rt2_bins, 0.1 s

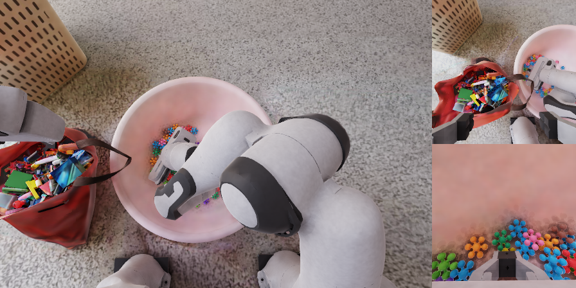R 400 173 21, 27 50 -82, 88 -47 1, 0. L 330 341 442, -1 2 -100, -1 -100 -2, 77. Camera 190 -10 871, 27 -1 -96, -2 -100 0

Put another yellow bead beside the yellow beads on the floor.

0 125 123 128 128 128 128 250 128 128 128 128 128 128 2
